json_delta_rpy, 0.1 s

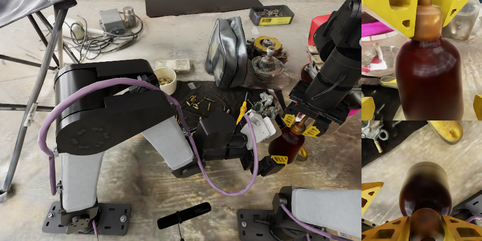R 178 -256 165, -3 1 -100, -64 -77 1, 27. L 171 -220 102, 21 -97 -13, -98 -21 -1, 86. Camera -94 -4 533, 60 3 -80, 4 -100 -1

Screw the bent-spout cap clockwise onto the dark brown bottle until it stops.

{"right": {"position": {"x": -0.2, "y": 0.2, "z": -0.4}, "grip": 0.00}, "left": {"position": {"x": 1.3, "y": -4.3, "z": -0.9}, "rotation": {"roll": -0.1, "pitch": -0.1, "yaw": -0.4}}}
